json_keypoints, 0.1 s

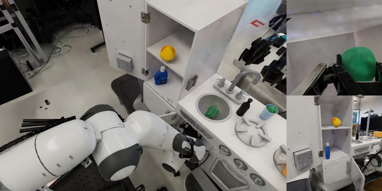R 817 19 57, 89 39 -25, -36 92 15, 46. Camera 299 -251 987, 31 51 -80, 86 -52 0
{"arm": {"points": [710.7, -28.4, 86.8, 829.0, -11.8, 51.9, 804.9, 49.1, 62.0]}}

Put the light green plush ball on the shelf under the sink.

{"arm": {"points": [721.7, -18.7, 69.7, 831.1, 16.1, 32.6, 821.8, 40.1, 36.5]}}
